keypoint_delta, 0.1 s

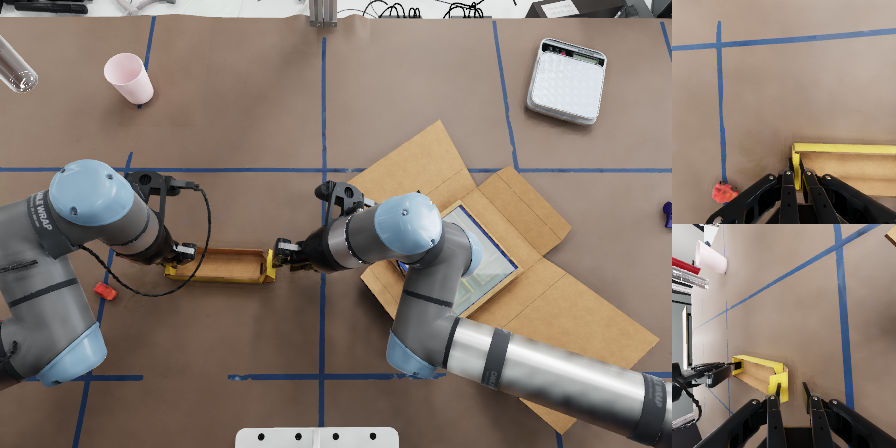R -82 752 202, -61 79 3, 79 61 -4, 35. L -294 768 209, -4 100 0, 100 4 -4, 10. Camera 792, 1 94 35, 100 -1 0

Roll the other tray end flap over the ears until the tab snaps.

R480503499502500499493495500 L500500500490500501509500500
